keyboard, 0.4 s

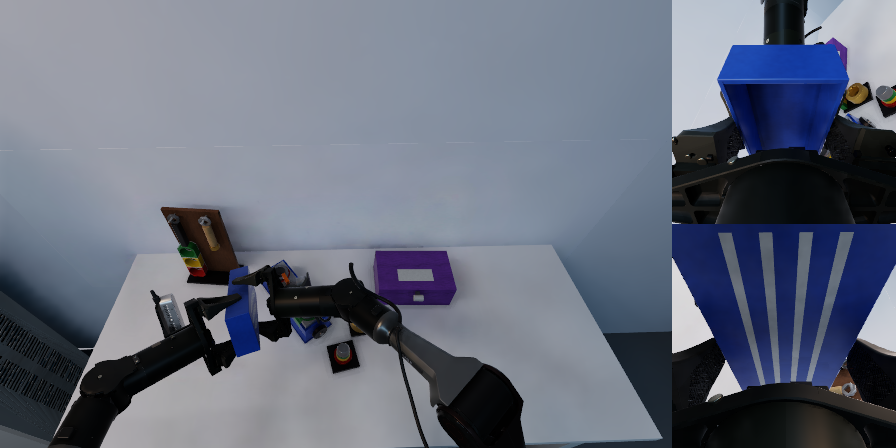R -179 620 340, -94 30 13, -20 -83 52, 97. L -181 593 297, 75 20 63, 20 84 -51, 76. Camera 916, 0 74 67, 100 0 0

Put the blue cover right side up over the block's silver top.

R> a1 s2 i1 q1 j1 x37 L> a1 w1 x16
